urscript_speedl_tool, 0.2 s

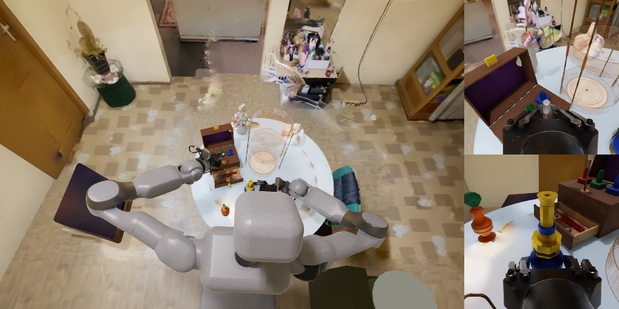R 97 1300 483, -81 56 18, 22 0 98, 58. L -44 1149 623, 44 65 61, 81 0 -58, 13. Camera 1331, 0 88 48, 100 0 0

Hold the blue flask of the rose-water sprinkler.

speedl(in_tool([0.000, 0.000, 0.000, 0.00, 0.00, 0.00]), a=5) # right
rq_move(205) # right
speedl(in_tool([-0.007, -0.009, 0.008, 0.00, 0.00, 0.00]), a=5) # left
rq_move(255) # left
